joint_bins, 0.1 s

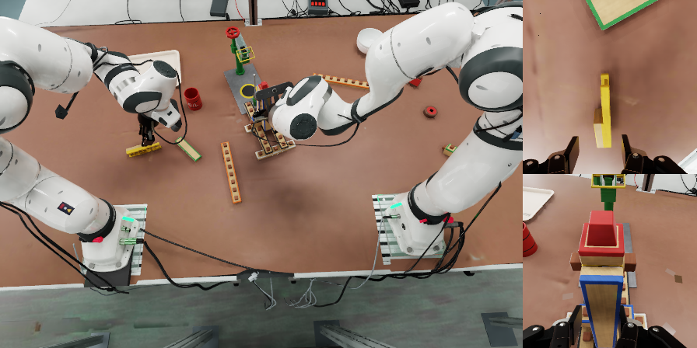R joints 31 14 28 -132 -95 148 122, 365 -32 155, 67 22 -70, 31 -95 0, 43. L joints -30 3 0 -150 26 127 25, 315 432 81, -14 48 -87, -96 -27 0, 50. Camera -257 11 1030, 39 -1 -92, -5 -100 -1

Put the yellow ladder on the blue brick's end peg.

129 124 129 124 131 128 128 125 128 128 128 128 128 128 128 141
